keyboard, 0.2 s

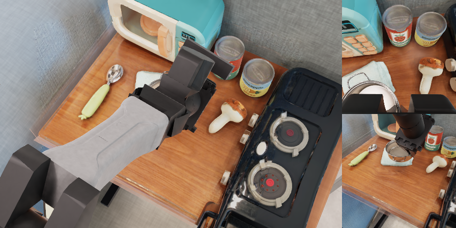R 28 771 353, 28 80 53, 83 8 -56, 6. Camera 844, 0 91 41, 100 0 0

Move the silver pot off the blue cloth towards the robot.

> d5 f3 s37 q1 x6
